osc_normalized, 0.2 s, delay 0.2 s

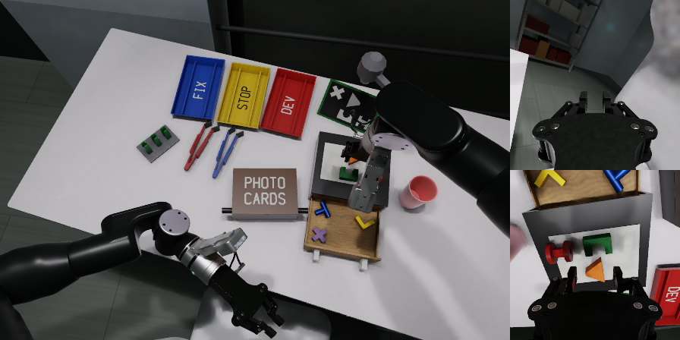R 506 -163 138, 15 -1 -99, 9 100 0, 44. L 131 -48 167, -44 -90 -1, -80 39 46, 20. Camera 151 -11 855, 36 9 -93, 24 -97 0

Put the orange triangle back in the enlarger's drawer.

[0.046, -0.009, -0.046, 0.000, -0.007, 0.051, -0.32, 0.000, 0.000, 0.000, 0.000, 0.000, 0.000, 0.41]
